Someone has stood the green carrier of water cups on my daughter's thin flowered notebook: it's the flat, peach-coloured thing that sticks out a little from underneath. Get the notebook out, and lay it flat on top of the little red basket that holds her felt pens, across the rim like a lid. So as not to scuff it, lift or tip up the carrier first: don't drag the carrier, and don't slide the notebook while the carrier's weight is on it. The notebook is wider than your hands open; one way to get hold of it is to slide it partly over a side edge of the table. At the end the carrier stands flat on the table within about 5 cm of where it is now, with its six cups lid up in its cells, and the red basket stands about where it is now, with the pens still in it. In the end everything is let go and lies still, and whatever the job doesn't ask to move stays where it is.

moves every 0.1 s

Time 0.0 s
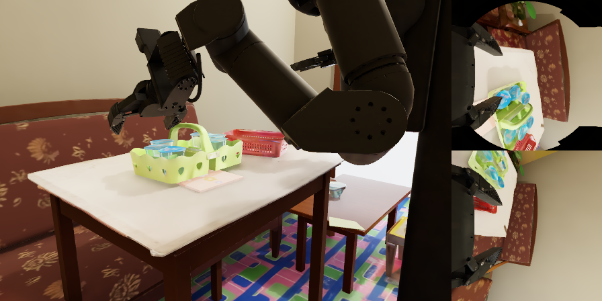C513 R558497562415528544546499589108e653514471 L450532433454559566582501557108e547520360

R494502495499501498500 L501500500499503500500
R488503489497501496500 L501501500498507500500
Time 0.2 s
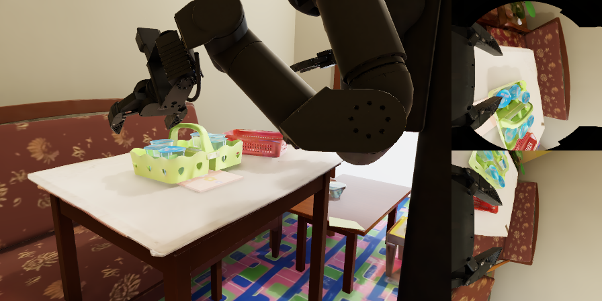C513 R557499561416531545547500588108e652515473 L451532433456560567584501554108e545519359

R474503477495501494494e482512535 L501503499495513500493
R466504471494503491494e456520559 L502504498493517501493
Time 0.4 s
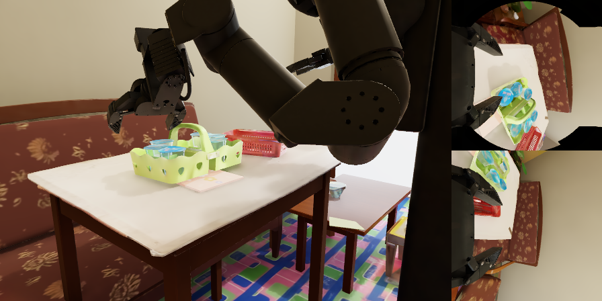C513 R552501556419539545549503587106e648517480 L451532434463562570590503544106e541517355

R459505463493503488489 L502504497492518501489
R470495478499502493491e482494569 L501504497495510500492
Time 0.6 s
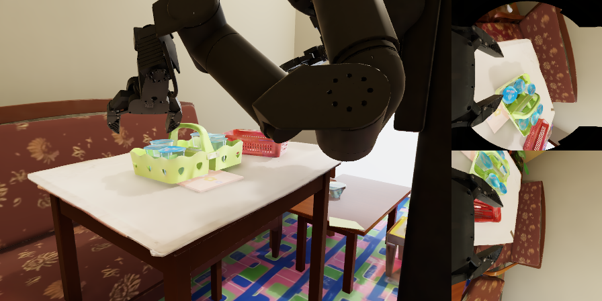C513 R546501552421542545550503586100e643519491 L452533433471565570594506534100e536514350

R465507467494504487494e511463593 L501503497496511500495
R454512454490505482492e502444618 L504504499494517500493
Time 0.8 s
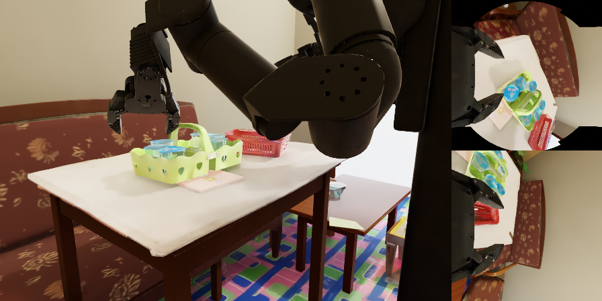C513 R539498549421541546551502586095e642517501 L453533433478567571597507524096e533511347

R447524441484506476494e471436630 L501504496492518501495
R447541433480509469490e449389654 L502504497492519501491
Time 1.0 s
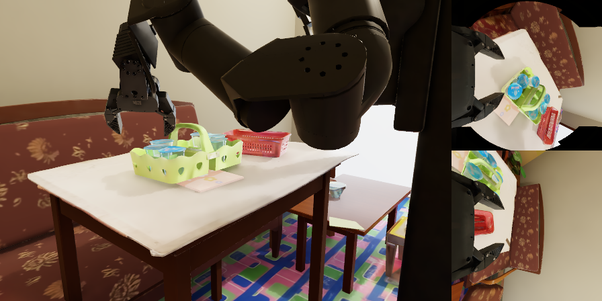C513 R527493540420542542549508587091e639511516 L453533433487571570599509510092e527507343

R452555433479511461492e418344654 L503505498493519500493
R462570440481516455490e390324631 L503506498493519500490
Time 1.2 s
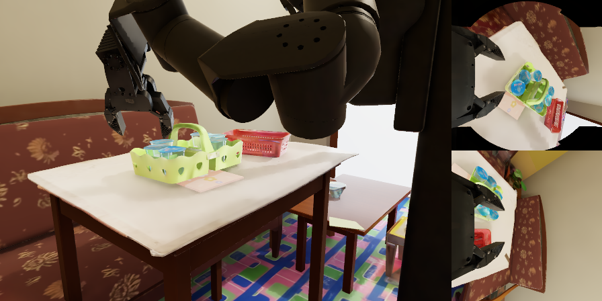C513 R514490525416546529540516590085e629502531 L454534433497574567599509495087e521503340

R471584456484523448493e368310599 L502504499493519501493
R475596472490529446493e361325567 L502504499493519501490
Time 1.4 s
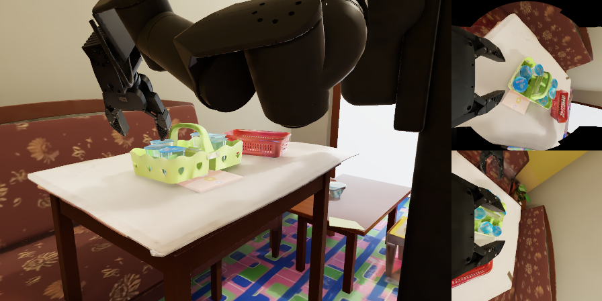C513 R504490508417553516533525591080e616493541 L455535432505577563598509481082e515499339

R475603488497532446500e357339538 L503504499492520500493
R471604501505534448495e358358511 L503504499492519500490e468476499
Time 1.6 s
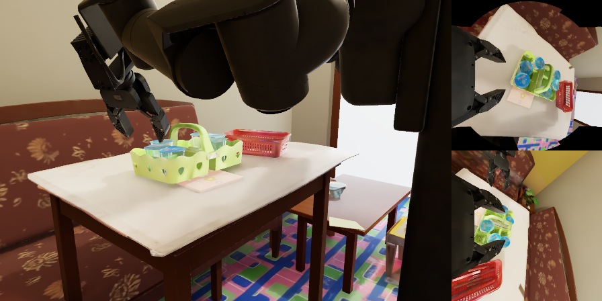C513 R498497496426566509537530588077e601483546 L456536432514581557594508466077e509494339

R464599508511533454500e363381486 L502503499493519501493
R456584509516529463500e375406464 L502503499493520501491
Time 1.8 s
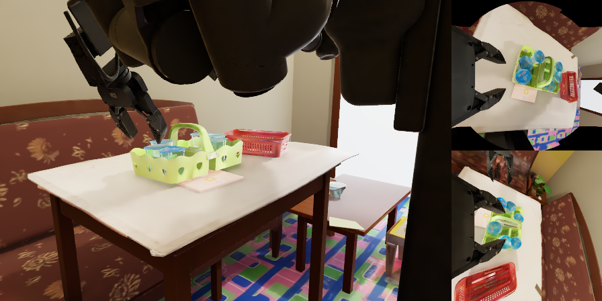C513 R492512491445582515552520583075e581470544 L456536432521584551588506453072e503489339

R448563502517522474500e393434447 L502503499493519500493
R450533490512511488500e426465447 L502503499493518500491
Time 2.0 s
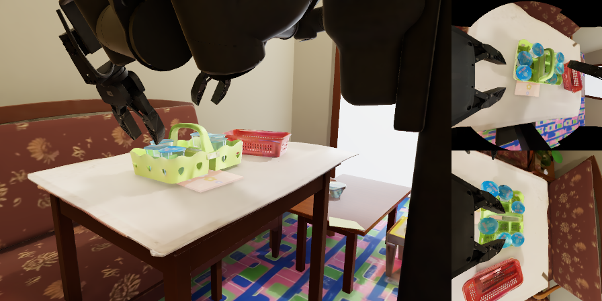C513 R482523491462587530565503576075e562459534 L457537432528586543581504441067e497485340

R459515476503503496500 L501503499493518501494
R475509481499502498495 L500502499495513501494
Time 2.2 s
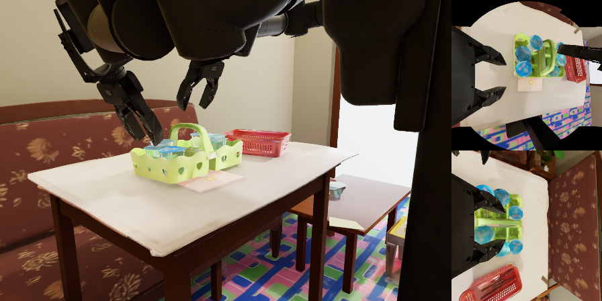C513 R474525486464588531566500575074e554457527 L457537432532588536573501432063e492482342

R484506486499501499495 L500501500497507500500e487486504
R493504493e492489490 L500500500499503500500e493489501
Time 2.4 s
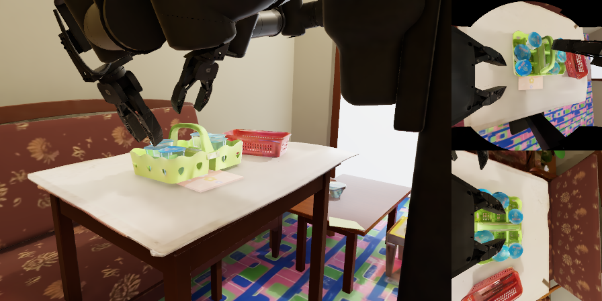C513 R472527484465589531567501574071e552457524 L457537432533588533570500429061e490480343

R497502497e496488496
R499498503
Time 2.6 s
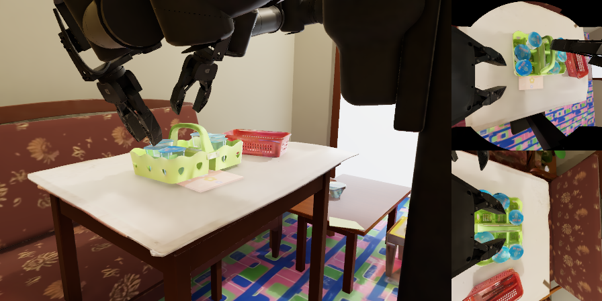C513 R472527483465588531567501574070e551455523 L457537432533588533570500428061e490479343

hold
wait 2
R499510501500500500494
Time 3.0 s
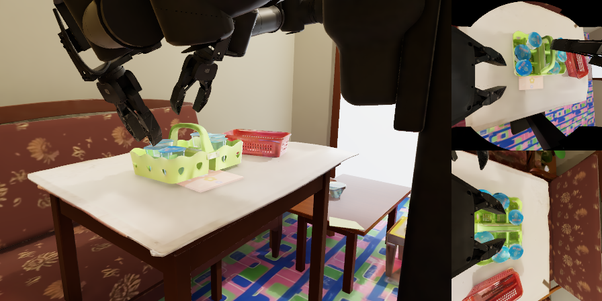C513 R471527484465588531567501574069e551455523 L457537432533588533570501428061e490479343

R497520503501500500494
R498529504501500499483
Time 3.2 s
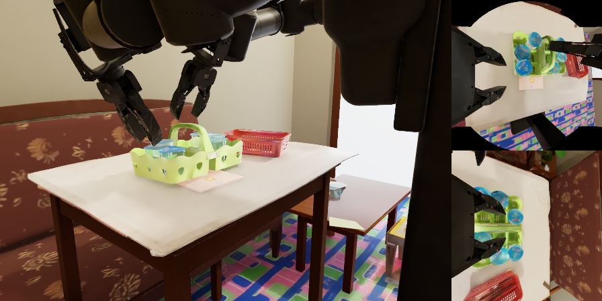C513 R471532484465588531567500575064e551457522 L457537432533588533570500428061e490479343

R498532503500500499485e497509495
R499529503500500499478e497508495
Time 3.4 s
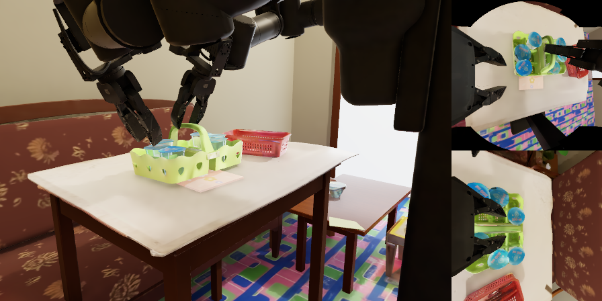C513 R470538485465588531567500575052e550459521 L457537432533588533570500428061e490479343

R499524503501500499485
R499514501500500500460
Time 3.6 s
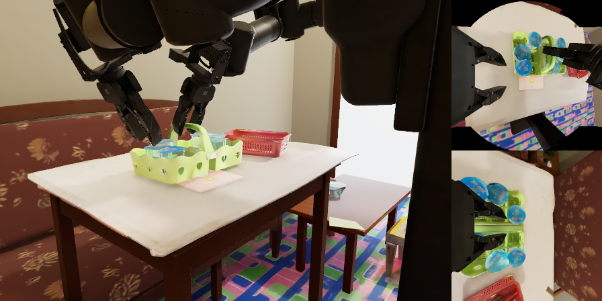C513 R470542485465588531566500575038e550460521 L457537432533588533570500428061e490479343

R500506500500500500460
R500501500500500500467
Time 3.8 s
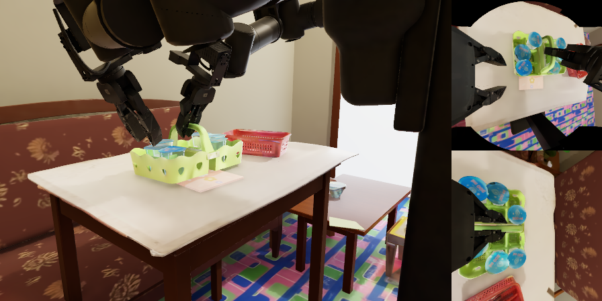C513 R470542485465588531566500575017e550460521 L457537432533588533570500428061e490479343

R500501501500500500483
R500501501500500500483
R500501501500500500483
R500491501
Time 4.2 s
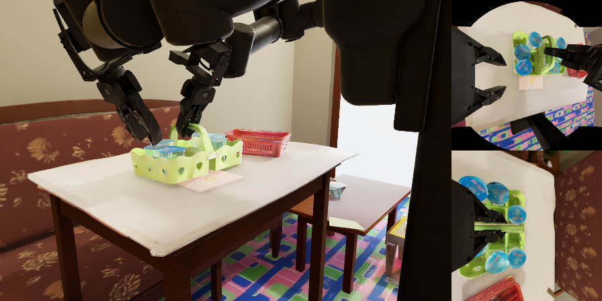C513 R470542485465588531566500575017e550460521 L457537432533588533570500428061e490479343

R500482500
R496476505
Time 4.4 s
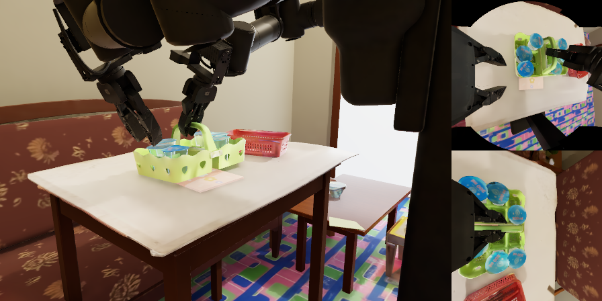C513 R472541485467589531566498575017e550459521 L457537432533588533570500428061e490479343

R487471509
R477478522500501503490
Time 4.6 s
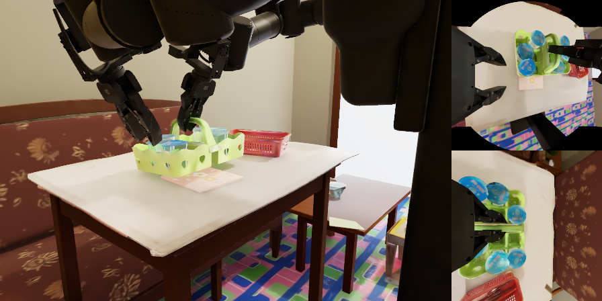C513 R470538487467589531565498576017e551457522 L457537432533588533570500428061e490479343

R472486531500501503490
R470491538500502503490
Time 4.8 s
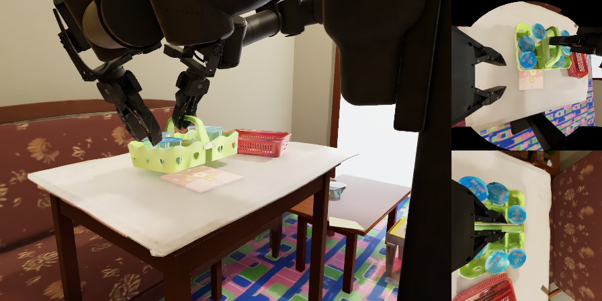C513 R465537493467589530565499576017e551456523 L457537432533588533570500428061e490479343

R470492538
R476492530
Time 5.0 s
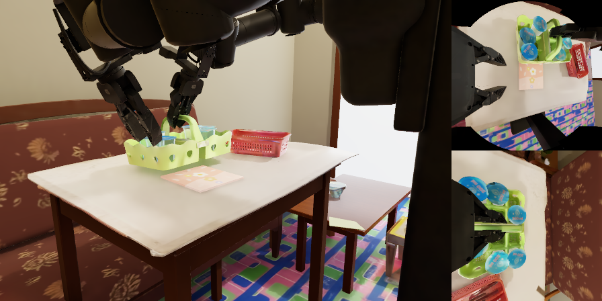C513 R461538501467589530566499575017e551456523 L457537432533588533570500428061e490479343

R481491522
R488491509
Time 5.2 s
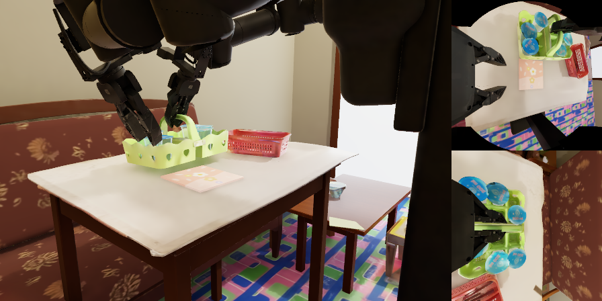C513 R459538504467589531566499575017e551456523 L457537432533588533570500428061e490479343

R492490502e500502499
R494490500e500502500
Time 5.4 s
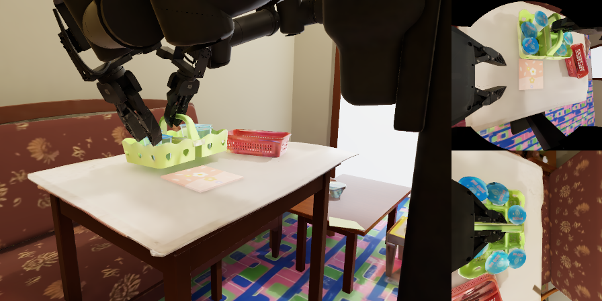C513 R458538504467589531566499575017e551456522 L457537432533588533570500428061e490479343

R494491500
R494491502
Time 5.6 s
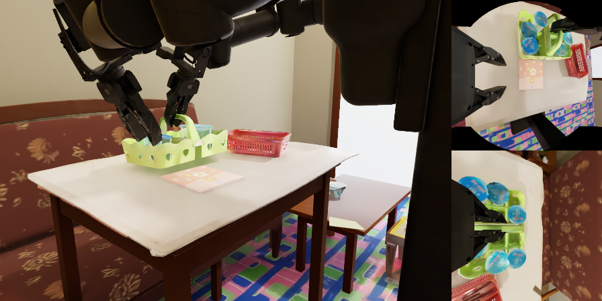C513 R458538504467589531566499575017e551457523 L457537432533588533570500428061e490479343

R494491502
R495492502
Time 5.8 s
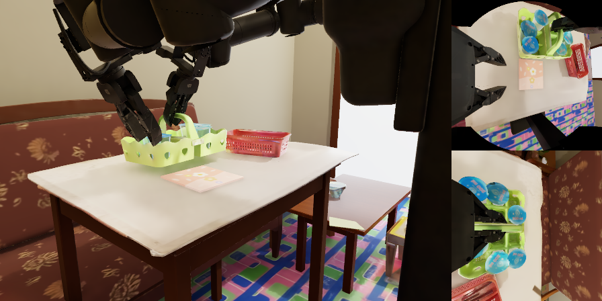C513 R458537504466589531566500575017e551456523 L457537432533588533570500428061e490479343

R496494501
R498497501
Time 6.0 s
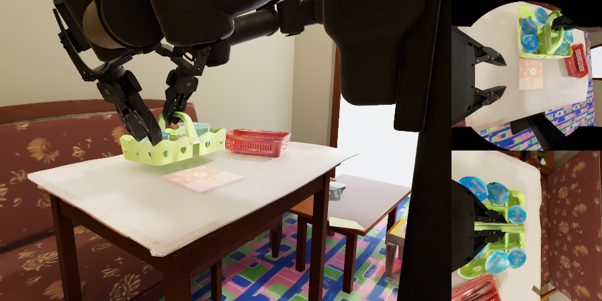C513 R457536504465589531567500575017e551456523 L457537432533588533570500428061e490479343

hold
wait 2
L506506506
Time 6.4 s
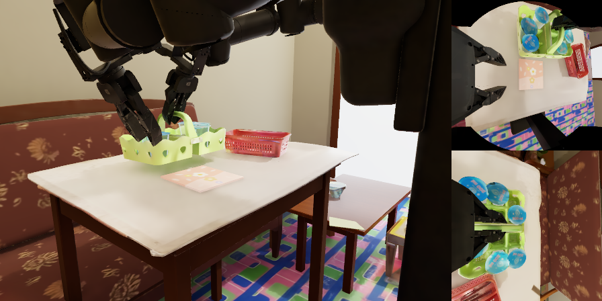C513 R457536505465588531567500575017e551456523 L457538432533589533570500428061e490479343

L511511511
L523520522
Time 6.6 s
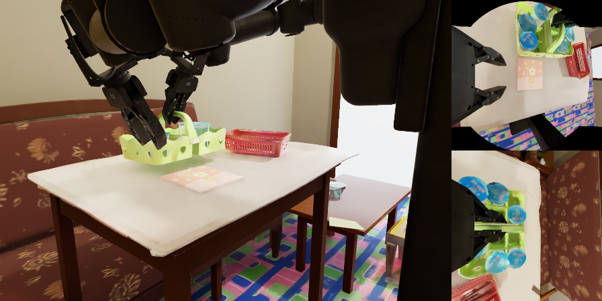C513 R457536505465588531567500575017e551456523 L460541435533589533570500429061e490481344

L530526530
L540530537
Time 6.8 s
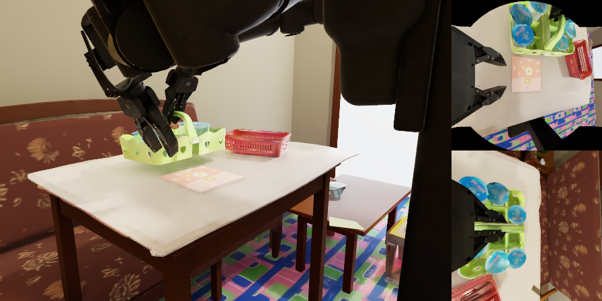C513 R457536505465588531567500575017e551456523 L466547441532589533570500429061e491486347

L542531541
L544526545
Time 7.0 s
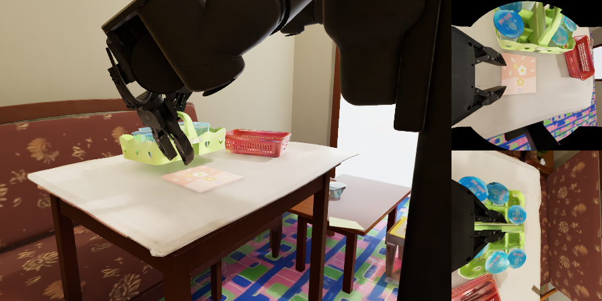C513 R457536505465588531567500575017e551456523 L475554449532589532570500429061e492493351

L545521546
L544513547
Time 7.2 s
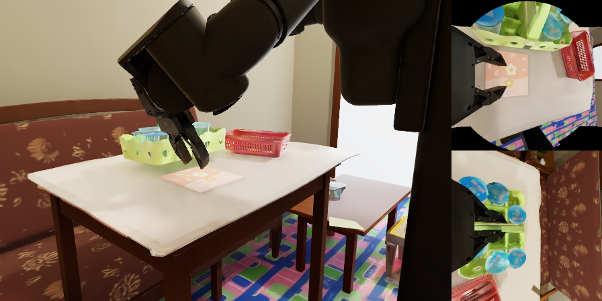C513 R457536505465588531567500575017e551456523 L483558458533589532571500429061e493499358

L544508547
L542503546
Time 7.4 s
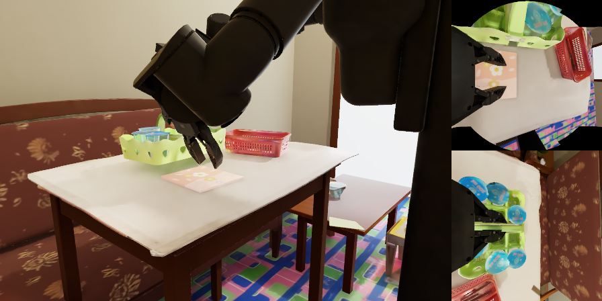C513 R457536504465588531567500575017e551456523 L491560467533589533571500429061e494505365

L542501545
L532503535
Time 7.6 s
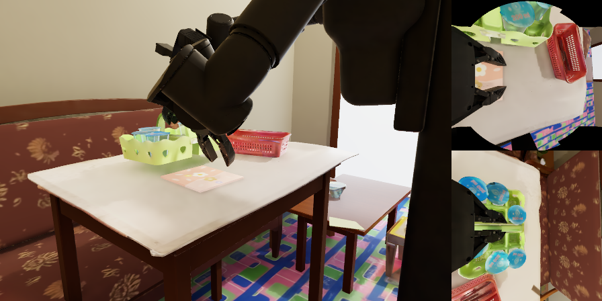C513 R457536504465588531567500575017e551456523 L499561475533589533570500429061e495509373

L523507525
L508514511
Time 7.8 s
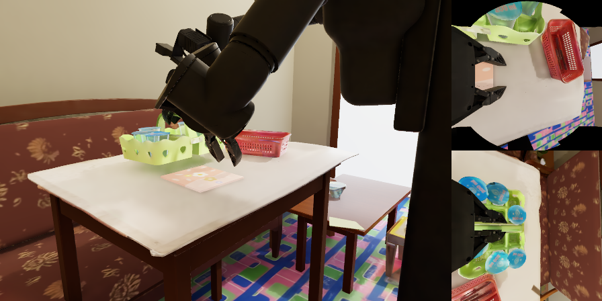C513 R457536504465588531567500575017e551456523 L503563479533588533570501428061e496511376

L502518503
L499512500
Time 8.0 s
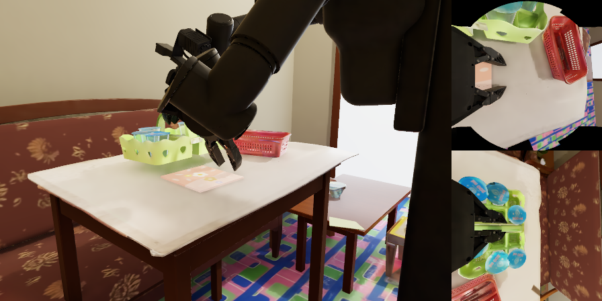C513 R457536504465588531567500575017e551456523 L502566479533589533570501428061e496511377

L501503500
hold
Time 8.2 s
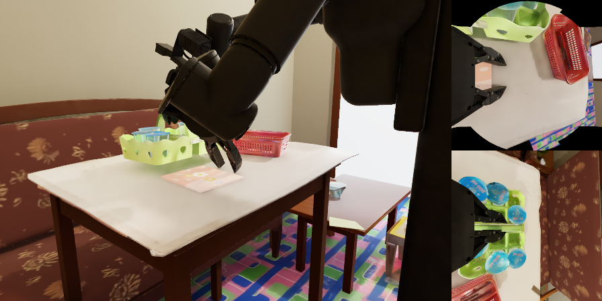C513 R457536504465588531567500575017e551456523 L503567479533589533570500428061e497511377

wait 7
L497501497
L494503494
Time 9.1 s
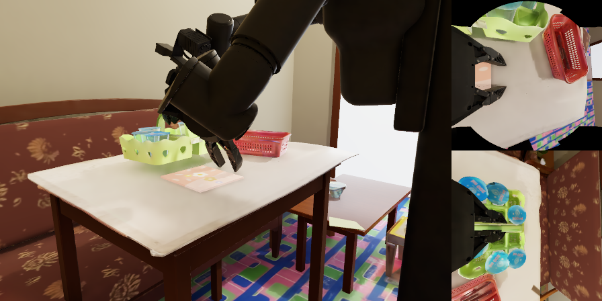C513 R457536504465588531567500575017e551456523 L503567479534588533569500428061e497511376

L491505492
L491506492
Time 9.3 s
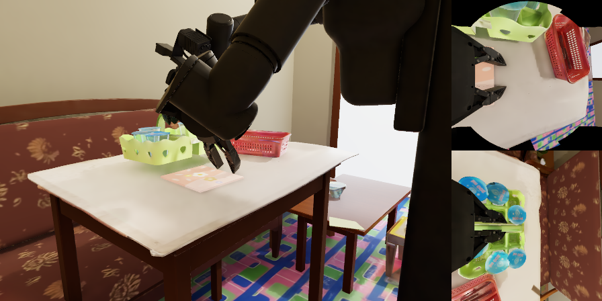C513 R457536504465588531567500575017e551456523 L501567478534588533569501428061e496511375

L488506488
L484506482
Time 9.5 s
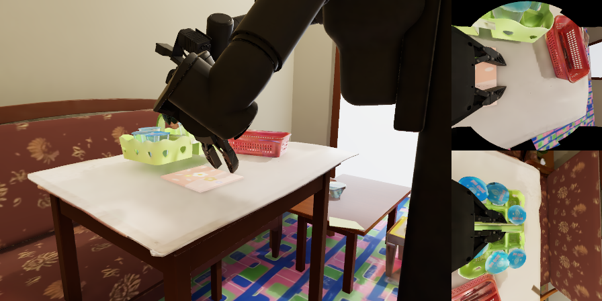C513 R457536504465588531567500575017e551456523 L500567476534588534569501427061e496510372

L477506474498498500500
L473505469498497500500
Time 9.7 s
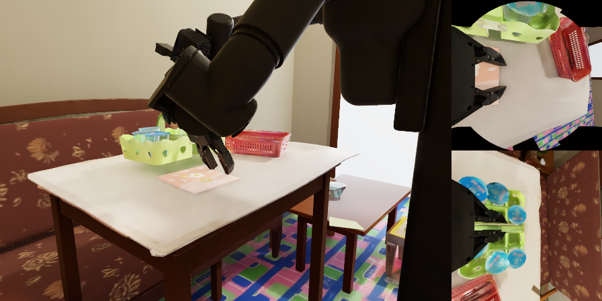C513 R457536504465588531567500575017e551456523 L496567472535587534569501428061e496508369

L479506478498497501500
L479506477498498501500
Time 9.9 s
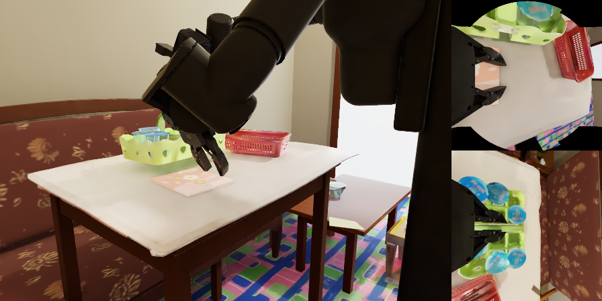C513 R457536504465588531567500575017e551456523 L493567468534587534570501428061e495506365

L475506471
L478506476498497501500
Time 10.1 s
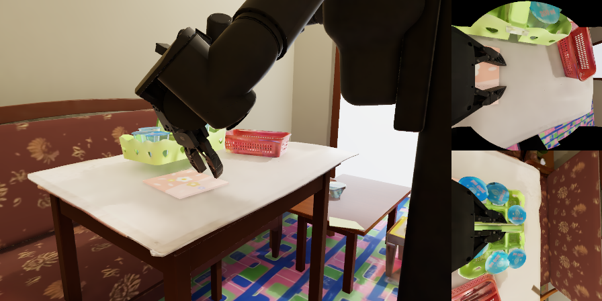C513 R457536504465588531567500575017e551456523 L489567464534587534570501428061e495504362

L479506477498497501500
L475505471498497501500
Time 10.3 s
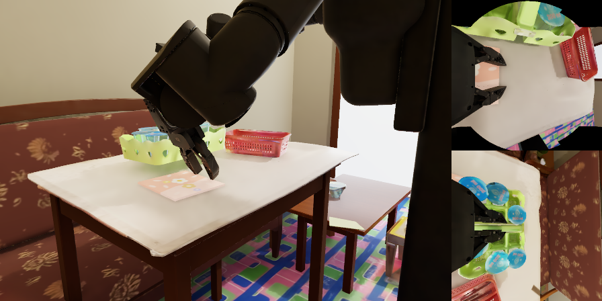C513 R457536504465588531567500575017e551456523 L486567460534587535570501429061e495502359

L479504476498497501500
L479503476498498500500
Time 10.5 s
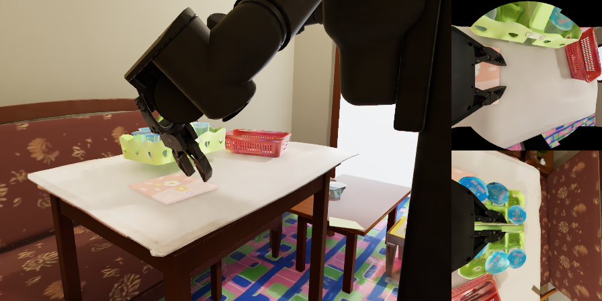C513 R457536504465588531567500575017e551456523 L482567456533588535571501430061e494500356

L476504472
L479506477498498501500
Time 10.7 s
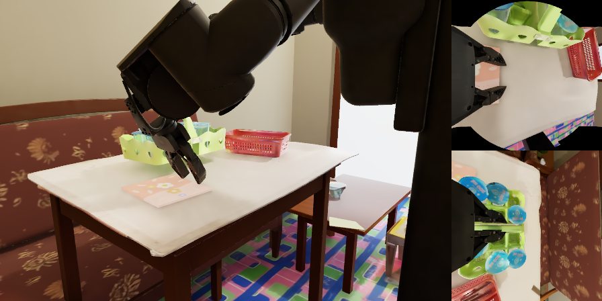C513 R457536504465588531567500575017e551456523 L479566453534587535571501429061e494497354

L480506477498497501500
L473508467498497501500e501487485
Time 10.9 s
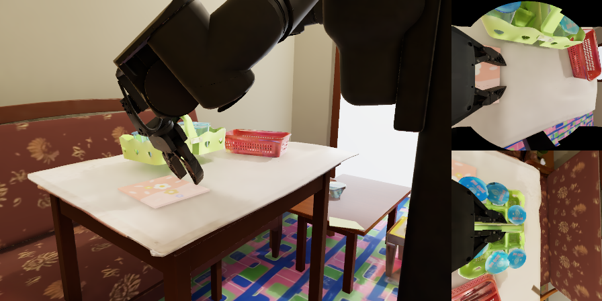C513 R457536504465588531567500575017e551456523 L476566449534587536571501430061e494496352

L475507472497497502500
L479505475497498501500
